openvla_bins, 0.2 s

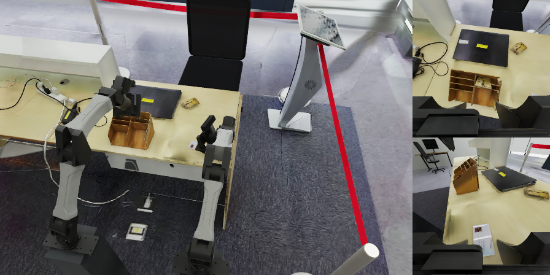R -27 36 1385, -79 1 61, 46 -63 62, 72. L -353 -96 1293, 1 7 100, 100 1 -1, 72. Camera 1087, 0 -66 -75

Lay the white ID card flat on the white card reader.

126 132 133 128 128 128 249 128 128 128 128 128 128 254
